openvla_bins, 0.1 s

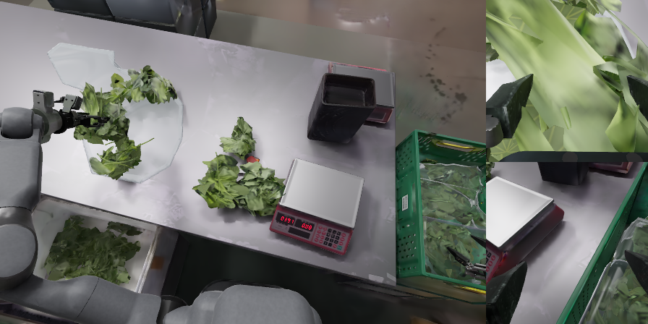R 634 234 762, -31 -41 86, 93 -32 18, 88. L -524 -165 951, 16 -26 95, 97 20 -11, 82. Camera 1076, 0 -44 -90

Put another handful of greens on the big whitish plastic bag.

128 128 128 128 128 128 255 117 125 125 128 126 123 218
